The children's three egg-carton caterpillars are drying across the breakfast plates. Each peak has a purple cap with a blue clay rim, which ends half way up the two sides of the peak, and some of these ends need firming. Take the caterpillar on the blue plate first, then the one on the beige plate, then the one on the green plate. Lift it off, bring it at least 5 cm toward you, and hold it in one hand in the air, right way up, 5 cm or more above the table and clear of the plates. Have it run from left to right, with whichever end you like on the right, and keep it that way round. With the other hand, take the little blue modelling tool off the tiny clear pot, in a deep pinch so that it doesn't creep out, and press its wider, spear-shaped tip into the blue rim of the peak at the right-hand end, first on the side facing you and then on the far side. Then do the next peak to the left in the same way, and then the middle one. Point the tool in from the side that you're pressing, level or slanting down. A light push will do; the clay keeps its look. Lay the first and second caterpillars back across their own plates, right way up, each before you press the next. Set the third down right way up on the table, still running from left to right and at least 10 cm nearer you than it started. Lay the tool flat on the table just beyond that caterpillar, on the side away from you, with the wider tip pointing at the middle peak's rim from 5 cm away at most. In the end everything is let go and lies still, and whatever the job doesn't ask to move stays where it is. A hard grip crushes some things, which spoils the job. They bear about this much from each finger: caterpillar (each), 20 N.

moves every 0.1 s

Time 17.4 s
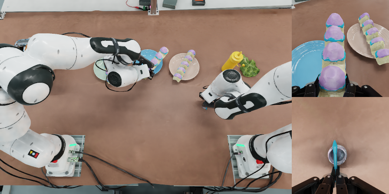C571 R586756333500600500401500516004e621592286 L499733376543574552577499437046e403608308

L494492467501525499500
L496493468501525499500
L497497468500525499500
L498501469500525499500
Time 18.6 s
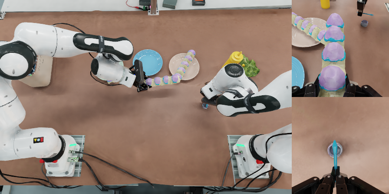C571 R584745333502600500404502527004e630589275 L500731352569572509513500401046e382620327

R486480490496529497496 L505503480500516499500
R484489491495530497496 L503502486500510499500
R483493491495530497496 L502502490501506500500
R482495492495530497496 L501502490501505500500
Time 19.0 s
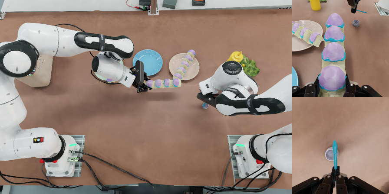C571 R581739331504600497416505554004e632588270 L501731349571571501503499400046e382624329

R481495492495530497496 L500502490501504500500
R481495492494530498496 L500502491500504500500
R481495492494530498496 L499502492500503500500
R481495492494530498496 L499503494e502498498
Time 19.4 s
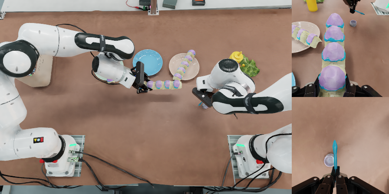C571 R578737329504600493434508575004e632588270 L502731348571570500500500400046e382624330

R480495492494530497496 L498503497e502497498
R480496492494530497496 L498503499
R479496492494530497496 L496504500
R479496491493530497496 L497503499
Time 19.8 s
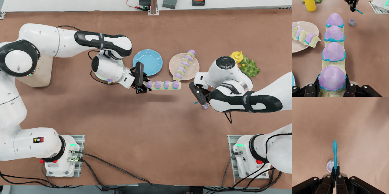C571 R574734327504599490458511590004e631588269 L501732348571570499498500400046e382625330

R479497491493530497496 L501499497
R478497491493529497496 L502497498
R478498491493529497496 L501498500
R478498491493530497496 L499499502
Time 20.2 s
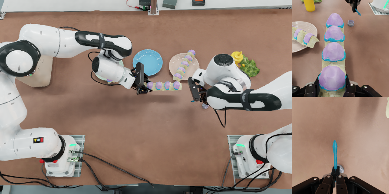C571 R571732326502599486484514598004e631588269 L502732346571570498499498400046e382625330

R478498491493530497496 L498499503
R477499491493530497496 L497499503
R477498491493530497496 L498498503
R477498491493530498496 L498498502e504492494
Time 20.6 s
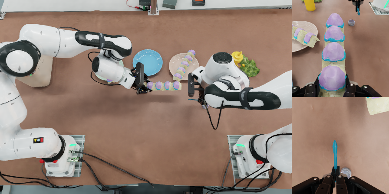C571 R567730324500599483513517598004e631588269 L502732347571570498499499400046e382625330

R477498491493530498496 L499498502
R477498491493530497496 L498500501
R477497490493530497496 L497501499
R476497490493529497496
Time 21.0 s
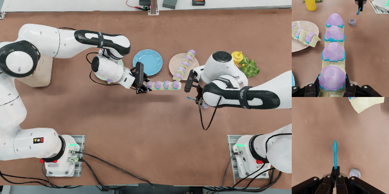C571 R564729322497598481540519590004e631588268 L501732347571571499499500400046e382623329

R476496490493529498496
R476496490493530498496
R477496490492530498496
R477495490493530498496
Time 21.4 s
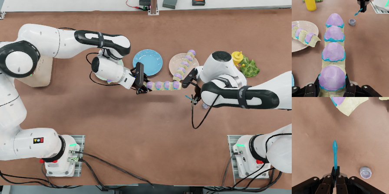C571 R560727321493598479560521577004e630588268 L501732347571571499499500400046e382623329

R476494491493530498496
R475493491493530498496
R470493495493529498496
R467494498494527498496
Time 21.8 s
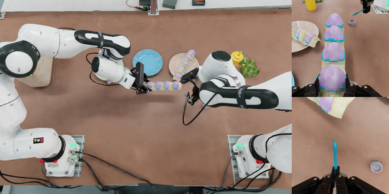C571 R555725319489597478581521554004e630588268 L501731347571571500499500400046e382623329

R470496500495522499496
R471499502495515500496
R473503503495510500496
R474506505495508500496
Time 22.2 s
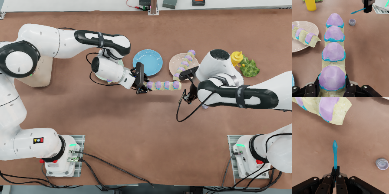C571 R551723320487597479588521543004e630588268 L501731347571571500499500400046e382623329

R474507504495507500496
R475508504495506500496
R476508504495505500496
R476508504496505500496
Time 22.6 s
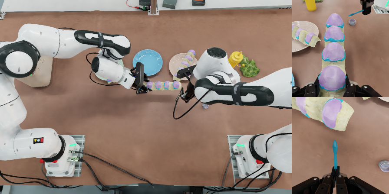C571 R548723322487597479589521540004e627588270 L501732347571571500499500400046e382623329

R477508503496505500496
R480508501496504500496
R483508500496504500496
R485508500496503500496
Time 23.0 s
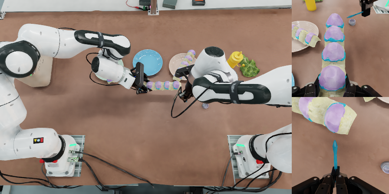C571 R546723323486597478589521539004e626589272 L501732347571571500499500400046e382623329

R486507499496503500496
R486507499496503500496
R488507499497503500496
R491506499497502500496
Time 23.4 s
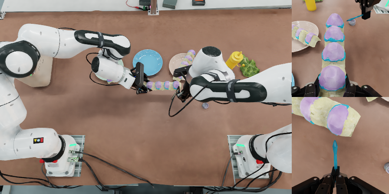C571 R543725323486596477590522537004e624589274 L501732347571571500499500400046e382623329

R495503499
hold
R501498499
R502497499
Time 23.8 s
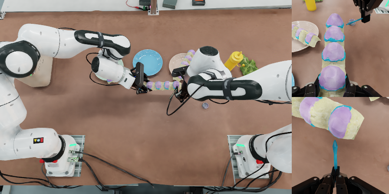C571 R542726323486596475591523536004e623590276 L501732347571571499499500400046e382623329

R503497498
R503497498
R503497498
R503497498
R503497498
R503497498
R503498498
R503499498
R503500499
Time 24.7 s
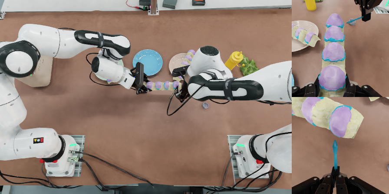C571 R542725323486596475591523536004e623590275 L501732347571571499499500400046e382623329

R502501499
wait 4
R499500504
R499501507
R499501510
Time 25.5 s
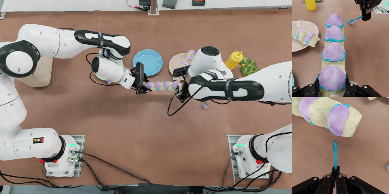C571 R543725323486596475591523535004e623590275 L501732347571571499499500400046e382623329

R498501510
R497502512
R497502514
R496503512
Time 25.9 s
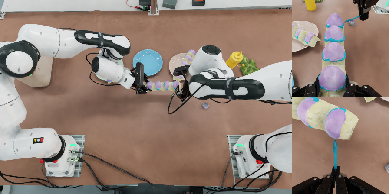C571 R543725324485596476591523534004e623590275 L501732347571571499499500400046e382623329

R496503511
R496504509
R496504508
R496505507
R497505507
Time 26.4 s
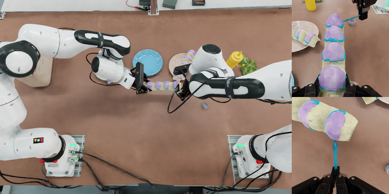C571 R543724325485596476591523534004e623590276 L501732347571571499499500400046e382623329

R497505507
R498505506
R499505505
R500503502
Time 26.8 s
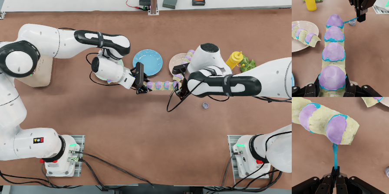C571 R542726327485596475591523536004e622590278 L501732347571571500500500400046e382623329

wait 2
R501498499
R501498499
R501498499
R501498499
R501498499
R501498499
R501498499
R501498499
R501498499
R501498499
R501498499
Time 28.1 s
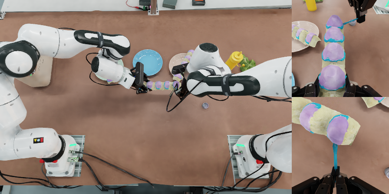C571 R542726327486596475590523536004e622591278 L501731347571571500500500400046e382623329

R502499499
R502500499
R502500499
R502501499
R502501499
R503501496501498500496 L499501501
R504502492501496500496 L499501501
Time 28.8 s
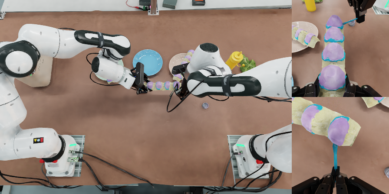C571 R542726326486596475590523537004e622590277 L502731347571570499499499400046e382623329

R508500491503488500496 L499501502
R510498491505480500496 L499501502
R511492495507474501496 L499501502
R511486498507471501496 L499501502
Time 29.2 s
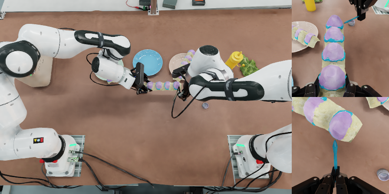C571 R546725325491597478583520552004e624590275 L501732347571570499499500400046e382623329

R510481502507470501496 L499500502
R510478506506470501496
R509477510506470501496
R508477514506470501496
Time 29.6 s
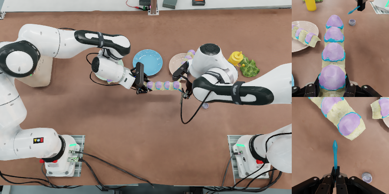C571 R550720327496599484565515575004e627589271 L501732347571571499499500400046e382624329

R507479519506470501496
R505481523506470500496
R503485527506470500496
R501488529505470500496
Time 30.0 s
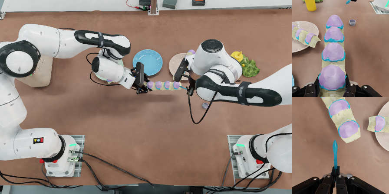C571 R552714333500600491541508591004e629588269 L502732347571570499499500400046e382624329

R500493531505470500496
R500496533505470500496
R498500535505470500496
R495502538505470500496
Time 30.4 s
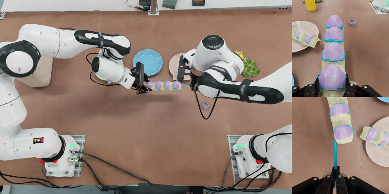C571 R555712341502600498514502599004e629588269 L501732347571570499499500400046e382624329

R492505539506470500496
R489508540506470500496
R487512540505470500496
R485514540505469500496
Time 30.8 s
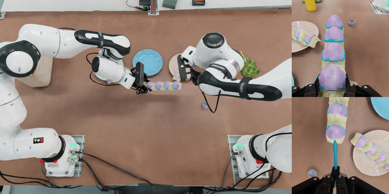C571 R555712350502600506486494599004e628588272 L501732347571570499499500400046e382624329

R484517539505469500496
R484520538505470500496
R483522535505470500496
R482524534505470500496
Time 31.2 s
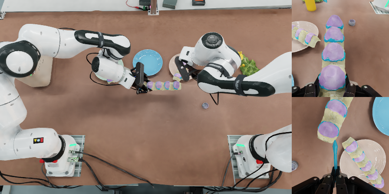C571 R554714358500599512461489592004e626589276 L501732347571570499499500400046e382624329

R481524531505470500496
R480524528506470500496
R480525524505471500496
R481525520505474500496
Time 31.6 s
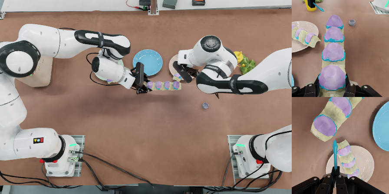C571 R550720365496598519435483574004e623591281 L501732347571570499499500400046e382624329

R483524516504477500496
R483521513504477500496
R483517511504477500496
R484514509504479500496
